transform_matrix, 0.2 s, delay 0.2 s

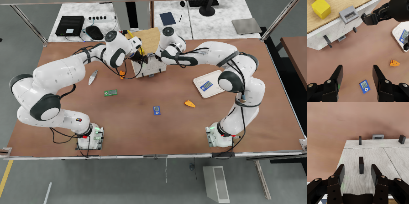R 546 -70 249, 27 6 -96, -24 97 -1, 55. L 413 73 366, 26 -39 -88, -32 -90 30, 56. Camera -274 -8 1192, 41 1 -91, -1 -100 -2
right matrix: -0.933 -0.244 0.266 0.546 -0.238 0.970 0.057 -0.070 -0.271 -0.010 -0.962 0.249; gripper: 0.055
left matrix: 0.911 -0.319 0.261 0.413 -0.203 -0.899 -0.388 0.073 0.359 0.300 -0.884 0.366; gripper: 0.056

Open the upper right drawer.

right matrix: -0.929 -0.277 0.245 0.552 -0.267 0.961 0.072 -0.061 -0.255 0.001 -0.967 0.218; gripper: 0.041
left matrix: 0.957 0.019 0.288 0.456 0.058 -0.990 -0.128 0.085 0.283 0.139 -0.949 0.332
